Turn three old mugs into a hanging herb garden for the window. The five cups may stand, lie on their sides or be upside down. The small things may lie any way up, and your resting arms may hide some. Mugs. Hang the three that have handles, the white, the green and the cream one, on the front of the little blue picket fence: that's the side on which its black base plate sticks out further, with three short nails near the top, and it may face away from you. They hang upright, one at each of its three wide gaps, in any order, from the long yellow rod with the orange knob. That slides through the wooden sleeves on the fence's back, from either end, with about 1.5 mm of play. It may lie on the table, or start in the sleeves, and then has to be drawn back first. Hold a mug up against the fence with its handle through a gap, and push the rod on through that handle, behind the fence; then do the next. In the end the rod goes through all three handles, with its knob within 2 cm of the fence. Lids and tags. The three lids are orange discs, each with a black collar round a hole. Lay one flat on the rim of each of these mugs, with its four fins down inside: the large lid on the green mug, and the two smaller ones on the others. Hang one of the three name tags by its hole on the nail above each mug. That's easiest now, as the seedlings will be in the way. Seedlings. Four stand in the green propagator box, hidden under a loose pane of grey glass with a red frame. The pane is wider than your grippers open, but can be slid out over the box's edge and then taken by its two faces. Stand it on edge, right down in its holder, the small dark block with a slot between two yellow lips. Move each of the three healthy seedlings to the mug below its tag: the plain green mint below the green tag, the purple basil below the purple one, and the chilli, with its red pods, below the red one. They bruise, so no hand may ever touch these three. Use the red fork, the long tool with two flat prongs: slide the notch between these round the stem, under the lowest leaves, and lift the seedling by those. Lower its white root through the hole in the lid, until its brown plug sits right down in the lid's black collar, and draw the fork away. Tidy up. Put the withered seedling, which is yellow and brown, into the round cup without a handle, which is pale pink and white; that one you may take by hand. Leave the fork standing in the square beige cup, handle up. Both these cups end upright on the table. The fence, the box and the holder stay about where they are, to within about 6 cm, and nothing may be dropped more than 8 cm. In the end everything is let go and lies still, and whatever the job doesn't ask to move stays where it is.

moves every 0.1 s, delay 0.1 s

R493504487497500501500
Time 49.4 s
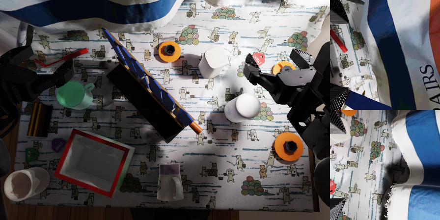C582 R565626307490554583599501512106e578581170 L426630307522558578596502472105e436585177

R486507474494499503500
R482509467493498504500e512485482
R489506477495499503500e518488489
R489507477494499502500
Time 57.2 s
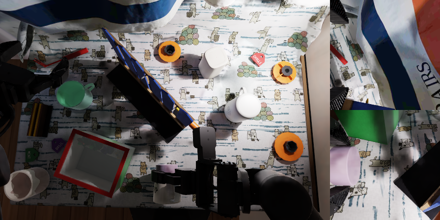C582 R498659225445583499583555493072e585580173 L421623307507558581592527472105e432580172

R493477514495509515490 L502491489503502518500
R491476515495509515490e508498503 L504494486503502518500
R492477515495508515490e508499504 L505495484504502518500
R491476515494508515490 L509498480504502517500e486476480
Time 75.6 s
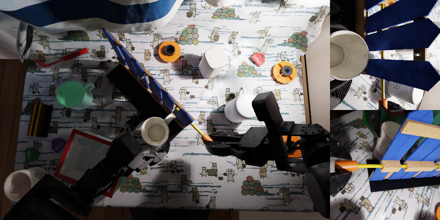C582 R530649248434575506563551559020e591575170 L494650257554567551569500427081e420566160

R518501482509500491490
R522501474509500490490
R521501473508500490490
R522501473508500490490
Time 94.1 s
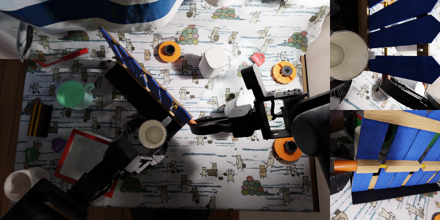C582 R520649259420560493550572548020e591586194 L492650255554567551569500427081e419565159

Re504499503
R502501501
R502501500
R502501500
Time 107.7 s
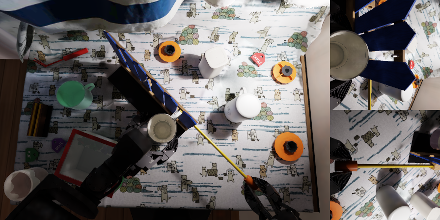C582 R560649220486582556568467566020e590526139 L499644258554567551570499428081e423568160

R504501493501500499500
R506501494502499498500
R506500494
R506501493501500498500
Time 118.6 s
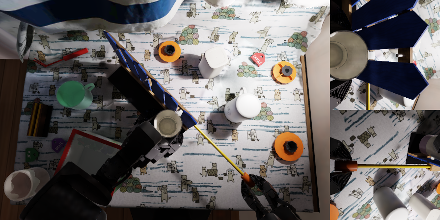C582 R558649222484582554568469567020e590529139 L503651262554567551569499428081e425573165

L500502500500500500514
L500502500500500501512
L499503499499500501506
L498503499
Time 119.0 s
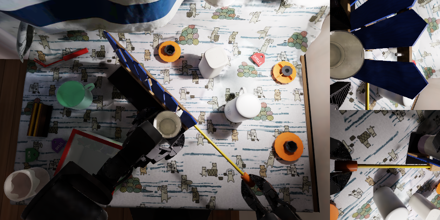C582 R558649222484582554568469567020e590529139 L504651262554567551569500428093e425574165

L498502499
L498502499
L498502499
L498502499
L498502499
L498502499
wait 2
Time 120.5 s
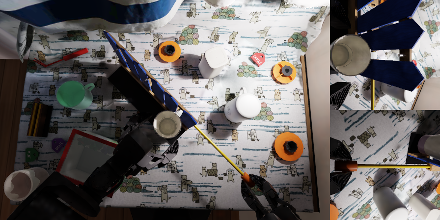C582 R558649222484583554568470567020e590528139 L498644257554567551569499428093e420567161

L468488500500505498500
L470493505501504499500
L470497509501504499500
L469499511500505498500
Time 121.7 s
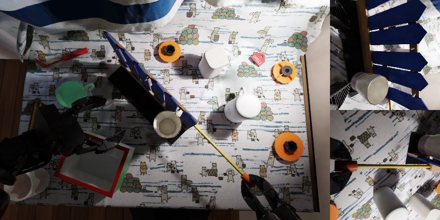C582 R558649222484583554568470567020e590528139 L466640266567563539555493417095e401558169

L464501519502505499509
L475501514
L475501513501503500500
L471500513500505499500
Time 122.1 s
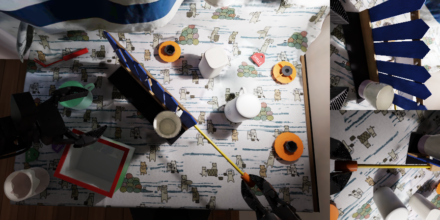C582 R558649222484583554568470567020e590528139 L455640271571561535549493413105e397559175

L462500517501505500500
L475500513
L476503513502502500500
L473504514502504500500
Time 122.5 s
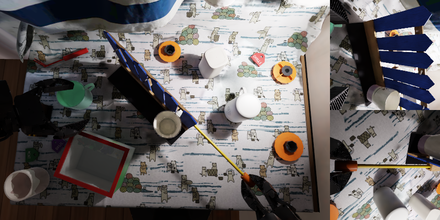C582 R558649222484583554568470567020e590528139 L444641276573560532544494411105e394560181

L465506518502504501500
L478503513501503500500
L478509508502502500500
L474515505504503500500e506515516
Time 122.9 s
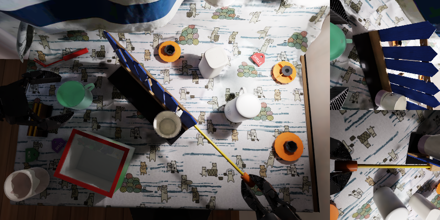C582 R558649222484583554568470567020e590528139 L434642280575559530540496409105e393562187

L469519506504503501500e507517519
L479513506503501500500
L487514504
L493518500
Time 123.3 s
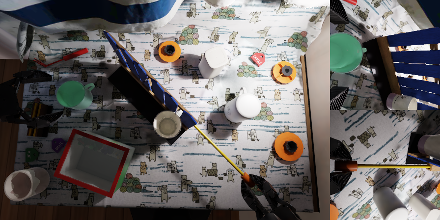C582 R558649222484583554568470567020e590528139 L424648282575558530537500407105e395567193

L495517499500501500500
L495513500
L496511501
L497509501
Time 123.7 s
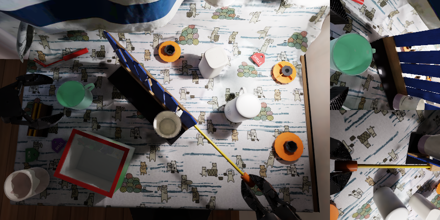C582 R558649222484583554568470567020e590528139 L422655281576558530537500407105e397571198

L498508500
L498507500
L498507500
L498507500
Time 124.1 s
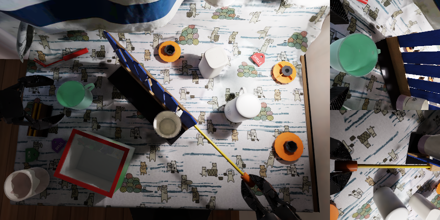C582 R558649222484583554568470567020e590528139 L421657281576558530537500407105e398573200

L499505500
L500502500
hold
hold
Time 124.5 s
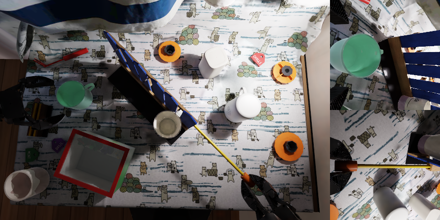C582 R558649222484583554568470567020e590528139 L420659281576558530537500407105e400574202

hold
L506505502500502500500
L512510505
L514510506500502499500
L511508505
L508507505
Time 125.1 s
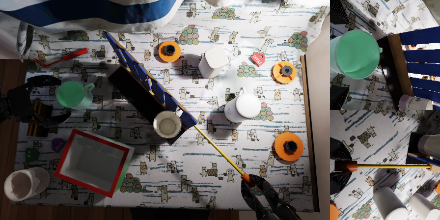C582 R558649222484583554568470567020e590528139 L424662282577558528534500406105e401576205

L505504503
L504503503
L504504503500501500500
L506504503
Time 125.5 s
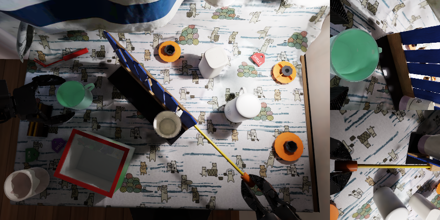C582 R558649222484583554568470567020e590528139 L426664283577558527534499406105e403577207

L506504503
L506505502
L504503502
L501501502
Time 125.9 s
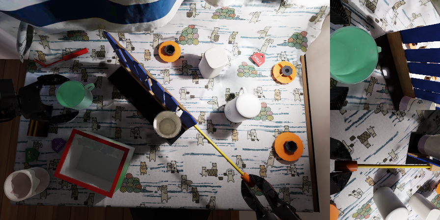C582 R558649222484583554568470567020e590528139 L429666284577557526533499406105e404578208

hold
L500500501500500500460
L501500500500501500460
L501500500500501500460
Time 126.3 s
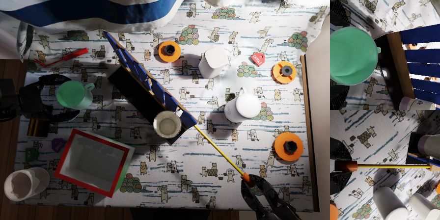C582 R558649222484583554568470567020e590528139 L429666284577557526533499406093e404578209

L500501500501500501460
L500501500500500500460
L500501500500500500460
L499501500500500500460
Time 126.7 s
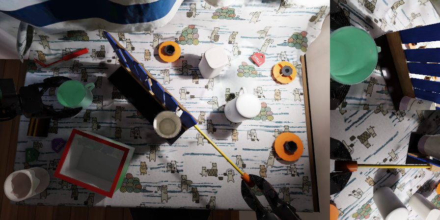C582 R558649222484583554568470567020e590528139 L429665285578557526532500405084e404578209

hold
hold
hold
hold
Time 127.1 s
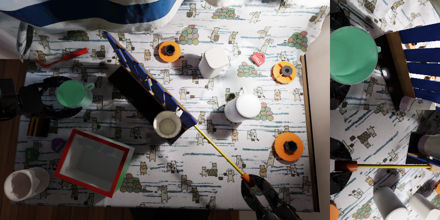C582 R558649222484583554568470567020e590528139 L429666285578557526532500405084e403578207

L502487500
L503473501
L517475503500500501490
L530486504499499501490
L532493501498500500490
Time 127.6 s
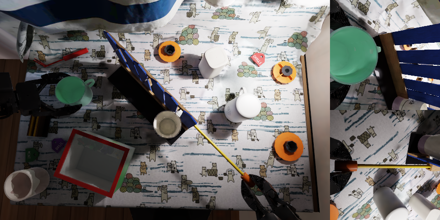C582 R558649222484583554568470567020e590528139 L433659286576559527534499406084e401575201

L532494500498499499490
L535494499498498500490
L536494497499498500490
L536493493499498499490
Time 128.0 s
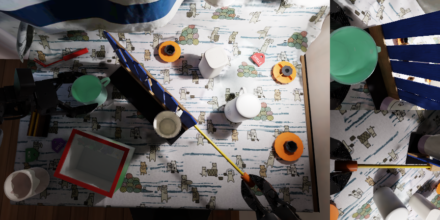C582 R558649222484583554568470567020e590528139 L445657286575560527537496407084e402575196

L536493489498497498490
L534494489498497499490
L534495487499496498490
L534495485499495497490
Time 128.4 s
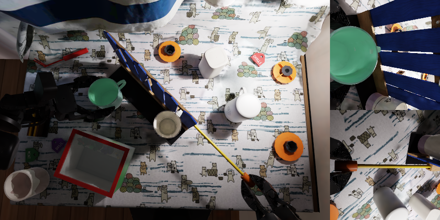C582 R558649222484583554568470567020e590528139 L460655282574560530542493410084e405575188

L531496484499495497490
L520496490500497498490e512502484
L516498491500497499490e512502486
L515498493501496499490
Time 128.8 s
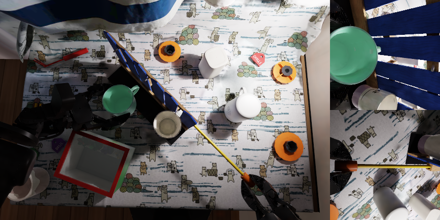C582 R558649222484583554568470567020e590528139 L469655277574559534548491413084e410575181

L515497493501497498490
L513498493
L511498495501498499490
L510497496
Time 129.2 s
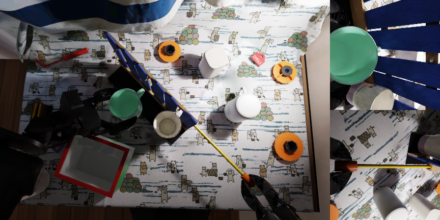C582 R558649222484583554568470567020e590528139 L473655275573557537550491414084e413575178

L509497496501499499490
L508498497501498499490
L508498496
L508497497
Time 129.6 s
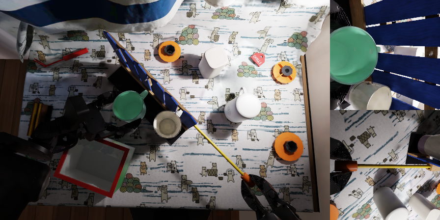C582 R558649222484583554568470567020e590528139 L477655273573557539553490416084e415575176

L504497500
L502498500
L501498500
L501498501
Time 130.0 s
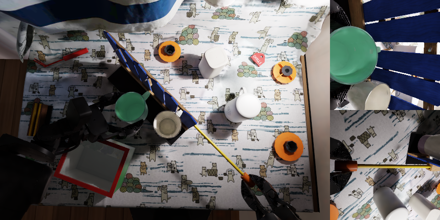C582 R558649222484583554568470567020e590528139 L477655272573556539553491416084e415575175

L501498501
L501498501
L501498501
L501498501
L501498501
L501498501
L501498501
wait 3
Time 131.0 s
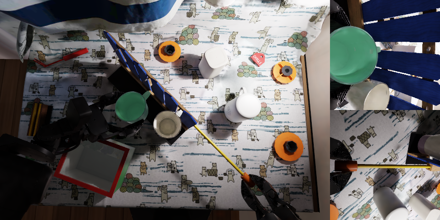C582 R558649222484583554568470567020e590528139 L478655273573556539553491415084e415575175

hold
L502500502
L504500504
L505499507
L505499507
L504499506501500501490
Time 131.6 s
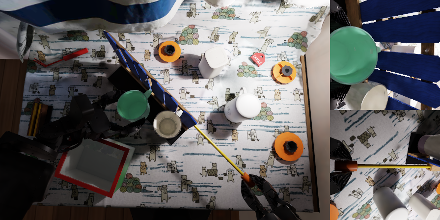C582 R558649222484583554568470567020e590528139 L479655274573556539553491416084e416576176

L504499505
L505499506
L505500506
L505500506
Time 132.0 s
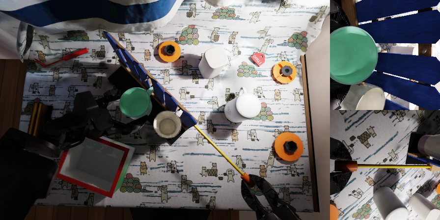C582 R558649222484583554568470567020e590528139 L481654276572556540553492415084e416577177

L504500505
L504501504
L504501505
L505501505
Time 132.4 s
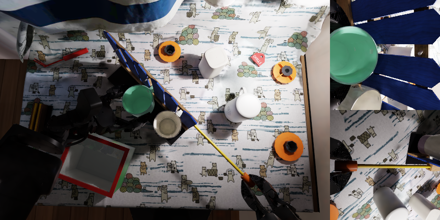C582 R558649222484583554568470567020e590528139 L483654278572556540553492415084e417578178

L504501505
L502501503
hold
hold
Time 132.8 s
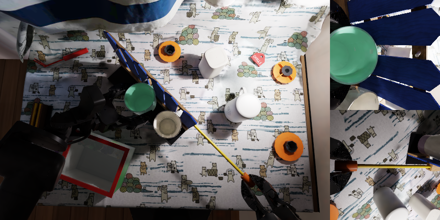C582 R558649222484583554568470567020e590529139 L484654279572557540553492415084e418579180

hold
R498500503498500502500
R496500505497499503500
R496500509497499503500
R496499509499500503500
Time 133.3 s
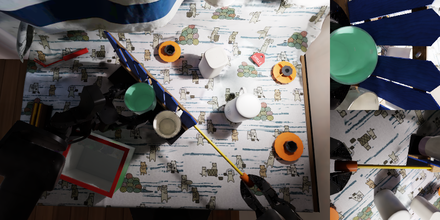C582 R557649222482584551569474568021e590529139 L484654280572557540553492415084e418580180

R494497510499500504500
R494498510498499504500
R494498511498499503500
R500500500500500500500
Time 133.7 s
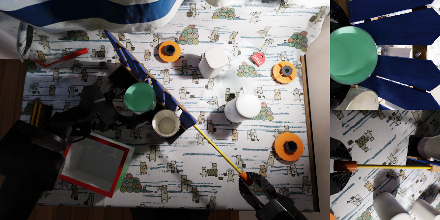C582 R556650223478586546570480569021e591531140 L484654280572557540553492416084e418580180

R500500500500500500500
R500501498
hold
hold
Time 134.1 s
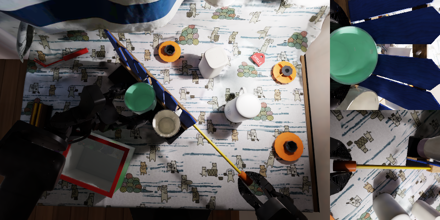C582 R556650223478586546570481569021e591532140 L484654280572557540553492415084e418580180

hold
R499500503499500502500
R497499506498500503500
R495499507497500504500
R500500500500500500500
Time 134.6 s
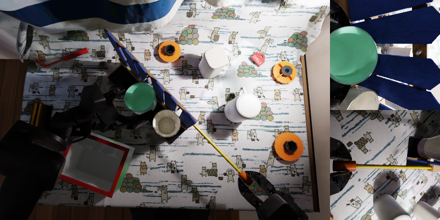C582 R556650224476587543570485569021e591533140 L484654280572557540553492415084e418580180

R500500500500500500500
hold
hold
hold
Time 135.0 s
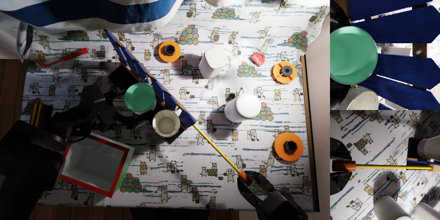C582 R555650224475587542571486569021e591533140 L484654280572556540553492415084e418580180

hold
R500498501
R501497500499500499500
R501496500
R500495500500500498500
R500497500
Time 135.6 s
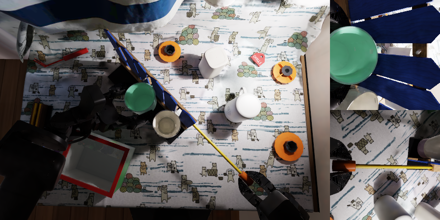C582 R556649224477588542570485570020e591533140 L484654280572556540553492415084e418580180

hold
R498499501499500501500
R497499502
R497499504499500502500
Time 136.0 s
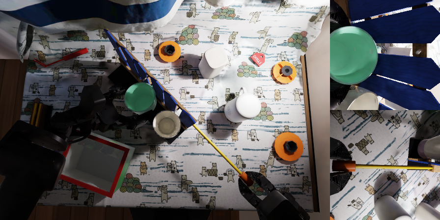C582 R556649223477589540570487570021e591533140 L484654280572556540553492415084e418580180

R496499505499500502500
R496499507498500503500
R494498508498500504500
R494497510498500504500
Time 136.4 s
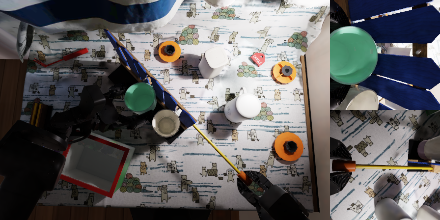C582 R555650224474589537571492570021e591535141 L484654280572556540553492415084e418580180

R494498510498500504500
R494497510499499503500
R494497509499499503500
R493498509498500504500
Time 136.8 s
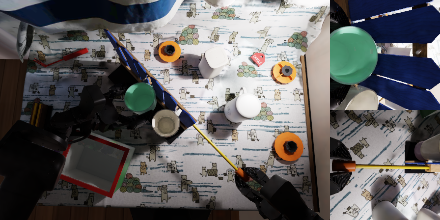C582 R553650226469589533571499570021e592539142 L484654280572556540553492415084e418580180

R494498509498500504500
R494497510498500503500
R494497510498500503500
R493497510499500504500
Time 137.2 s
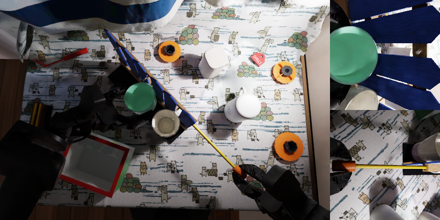C582 R551650228465590528571506570020e592544144 L484654280572556540553492415084e418580180

R493498509499499504500
R494498508498499504500
R495498508498500503500
R494498509498500503500
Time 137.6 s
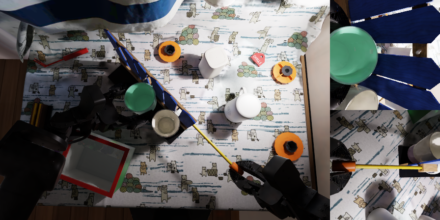C582 R549650229461589525571511570021e593548146 L484654280572556540553492415084e418580180

R493497510498500504500
R493497509499500504500
R494498509499500504500
R494499508498499504500
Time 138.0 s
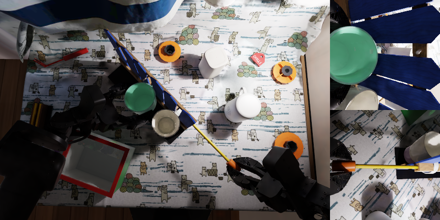C582 R547649232457588521570518569020e593552149 L484654280572556540553492415084e418580180

R495498508498499503500
R494498508498500503500
R493498509498500504500
R494498509498500504500
